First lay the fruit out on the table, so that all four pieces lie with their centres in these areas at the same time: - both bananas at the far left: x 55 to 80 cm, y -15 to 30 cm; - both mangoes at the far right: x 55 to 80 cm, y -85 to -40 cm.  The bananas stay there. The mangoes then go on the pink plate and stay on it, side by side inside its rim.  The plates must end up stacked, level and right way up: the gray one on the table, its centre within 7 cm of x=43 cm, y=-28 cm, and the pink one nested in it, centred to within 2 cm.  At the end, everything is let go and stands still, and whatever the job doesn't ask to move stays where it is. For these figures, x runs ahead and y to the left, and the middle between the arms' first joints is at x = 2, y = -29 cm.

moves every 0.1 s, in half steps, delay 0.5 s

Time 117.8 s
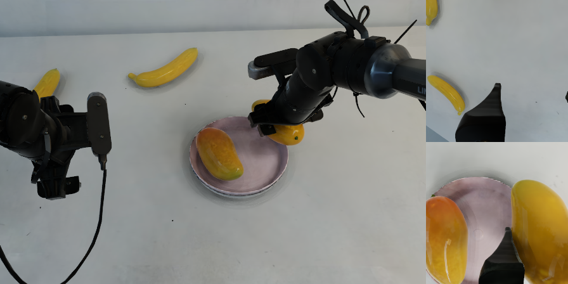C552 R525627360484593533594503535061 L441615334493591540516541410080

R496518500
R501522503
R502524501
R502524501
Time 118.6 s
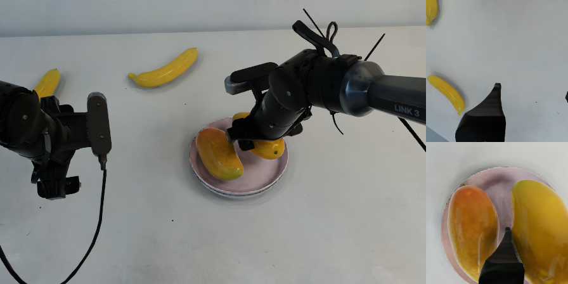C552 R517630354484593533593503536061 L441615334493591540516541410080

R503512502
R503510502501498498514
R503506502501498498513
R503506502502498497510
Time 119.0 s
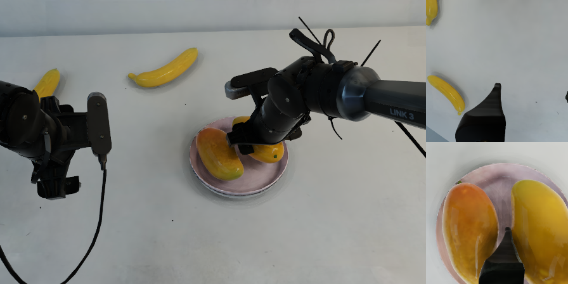C552 R517632354484593533593503536061 L441615334493591540516541410080

R506504501
R506504501
R504504500
R502504501
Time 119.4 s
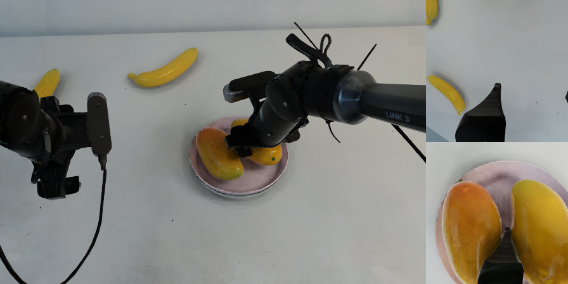C552 R516633354484593534593503536067 L441615334493591540516541410080

R502502501
hold
hold
hold
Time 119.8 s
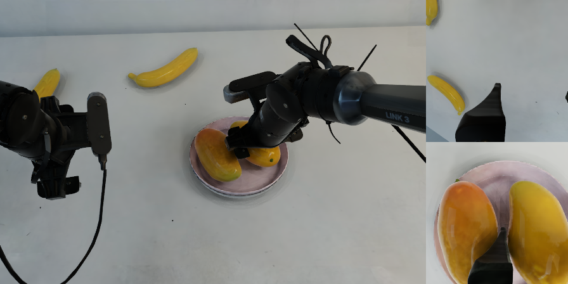C552 R516633354484593534593502537072 L441615334493591540516541410080

R505472492
R511444486
R527428479498504499500
R538424477497506501500
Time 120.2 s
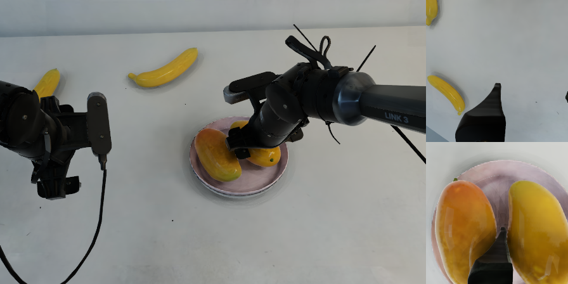C552 R517634354485593534593501537072 L441615334493591540516541410080

R554434477497510501500
R568442479497512501500
R587438474496516500500
R601432471496516500500
R573450477497512501500
R540472485497506501500
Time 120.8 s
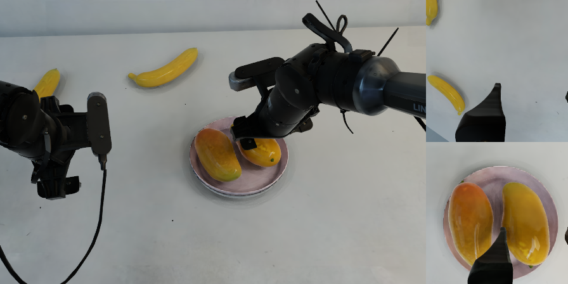C552 R520623352485592535593501536072 L441615334493591540516541410080

R513490491
R505498492
R504498493
R504496493
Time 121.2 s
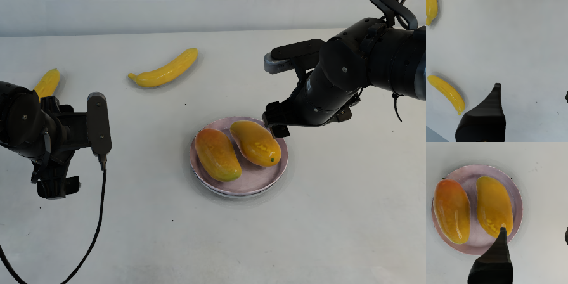C552 R533613349489593536596501528072 L441615334493591540516541410080

R504496493
R504496498
R501498498
hold
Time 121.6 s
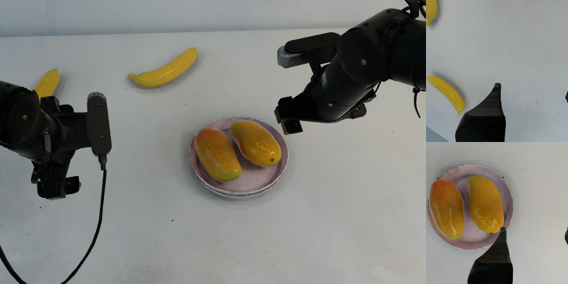C552 R536612348489593536596500527072 L441615334493591540516541410080

hold
hold
hold
hold
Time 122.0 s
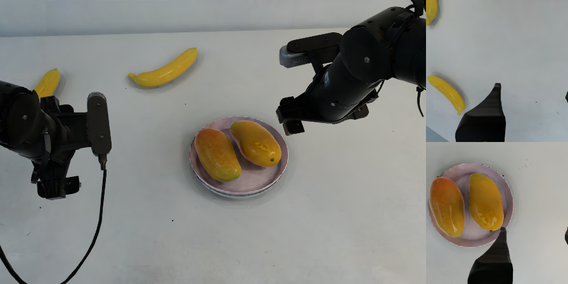C552 R536611348489593535596501527072 L441615334493591540516541410080

hold
hold
hold
hold
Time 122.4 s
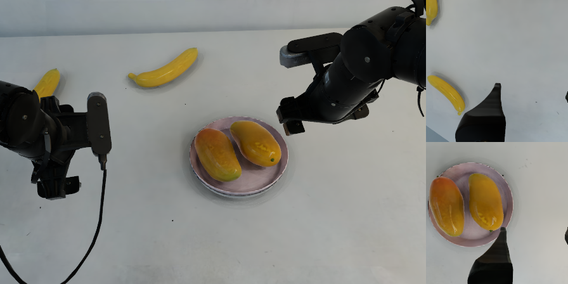C552 R536611348489593535596501527072 L441615334493591540516541410080

hold
hold
hold
hold
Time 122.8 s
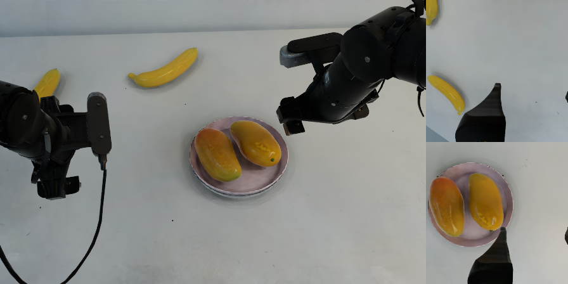C552 R536611348489593535596501527072 L441615334493591540516541410080

done
